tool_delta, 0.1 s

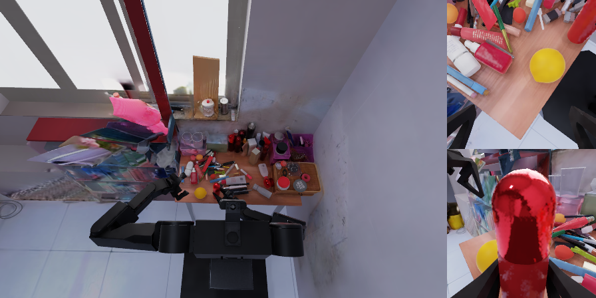R -13 1255 489, -76 4 65, 65 5 76, 41. L -207 1217 500, 48 82 32, 56 0 -83, 98. Camera 1352, 2 85 53, 100 -2 0

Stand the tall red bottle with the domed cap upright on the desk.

R500503504500501499476 L500500500500500500501
